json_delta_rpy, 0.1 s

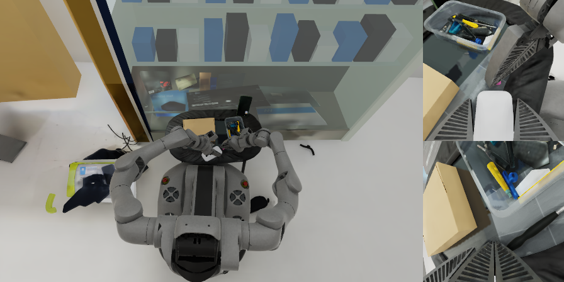R 622 -92 20, 26 59 -76, -31 -70 -64, 0. L 590 -53 25, 31 -45 -84, -82 -57 0, 72. Camera -157 -29 1326, 53 0 -85, 5 -100 2

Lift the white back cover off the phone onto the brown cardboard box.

{"right": {"position": {"x": 0.5, "y": 0.8, "z": -0.4}}, "left": {"position": {"x": 0.4, "y": -0.3, "z": -0.8}, "grip": 0.59}}
